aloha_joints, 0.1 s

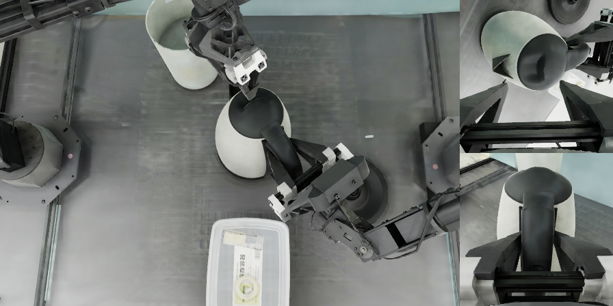R joints 30 9 33 -84 74 131, -13 -59 186, 75 60 -26, 62 -78 -1, 30. L joints 21 12 -12 -26 81 -17, 80 16 259, -34 -30 -89, -69 -57 46, 64. Camera -167 -3 804, 23 5 -97, 2 -100 -5
[0.372, 0.214, -0.215, -0.447, 1.420, -0.289, 1.00, 0.524, 0.164, 0.569, -1.467, 1.294, 2.290, 0.48]

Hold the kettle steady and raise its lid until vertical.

[0.372, 0.214, -0.215, -0.447, 1.420, -0.289, 1.00, 0.525, 0.185, 0.579, -1.463, 1.290, 2.294, 0.00]
